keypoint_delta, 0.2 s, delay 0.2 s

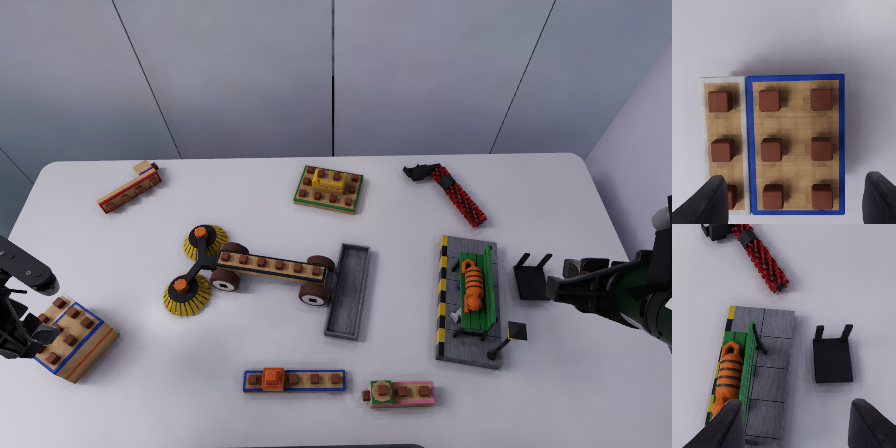R 286 417 215, 3 73 68, 100 1 -5, 45. L -422 567 211, 11 96 24, 86 3 -50, 60. Camera 704, 0 83 55, 100 0 0

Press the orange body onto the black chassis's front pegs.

R503504493501497505510497501 L494515499502498494511503493
